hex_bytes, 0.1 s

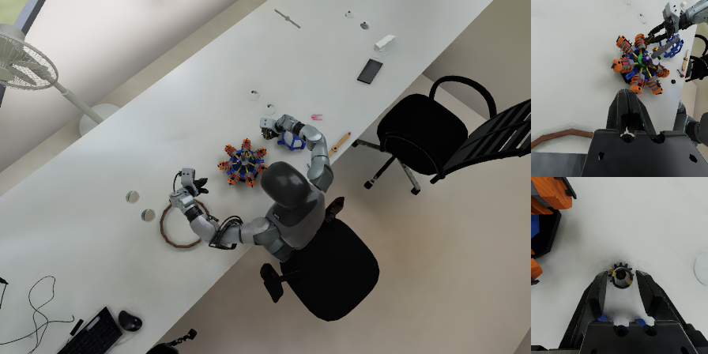R 6 1209 610, -50 87 8, 15 0 99, 39. L -261 1083 333, 41 64 65, 90 -40 -18, 0. Camera 1235, -1 95 30, 100 1 0

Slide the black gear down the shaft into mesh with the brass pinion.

800800800800800800FFF800800800800800800FFF
